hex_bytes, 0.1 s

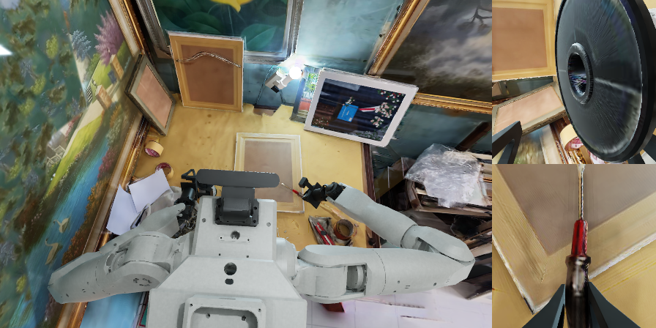R 295 1262 525, -42 87 27, 55 0 83, 20. L -233 1188 584, 6 38 92, -2 92 -38, 89. Camera 1325, 1 87 49, 100 -1 0

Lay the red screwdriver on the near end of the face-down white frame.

87F79885D8527F7792EAC80080080080080080002D
